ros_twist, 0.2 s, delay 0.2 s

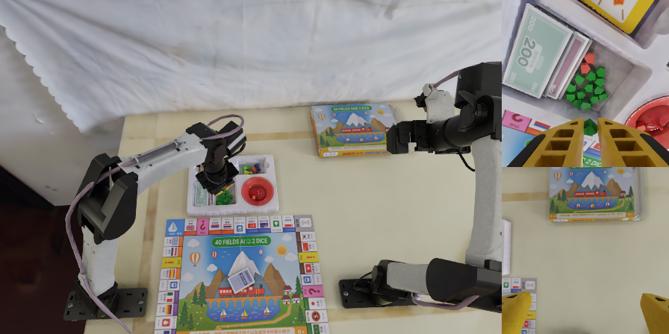R 268 -395 320, 47 0 -88, 0 -100 -1, 94. L 294 57 74, 1 -6 -100, 54 -84 6, 10. Camera -116 -10 874, 51 -2 -86, -4 -100 0

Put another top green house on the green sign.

right_twist: {linear: {x: 0.000, y: 0.000, z: 0.000}, angular: {x: 0.00, y: 0.00, z: 0.00}}
right_gripper: {position: 0.094}
left_twist: {linear: {x: -0.100, y: -0.047, z: -0.009}, angular: {x: 0.04, y: 0.01, z: -1.46}}
left_gripper: {position: 0.005}
